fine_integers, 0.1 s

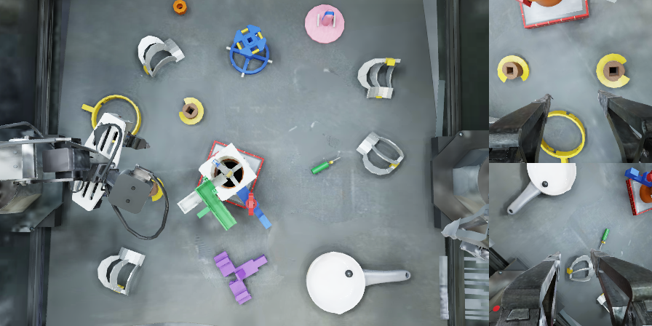R -79 -291 245, -18 41 -89, 58 78 24, 30. L 34 196 110, 5 -36 -93, -89 42 -21, 49. Camera -4 6 721, 6 0 -100, 0 -100 0
-7859,-29112,24520,-8080,-26794,-5018,2998,3389,19579,10950,15378,-25116,5086,4886

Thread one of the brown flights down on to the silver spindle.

-7872,-29105,24540,-8094,-26789,-5016,3014,1,21013,9863,16117,-24527,2776,4948
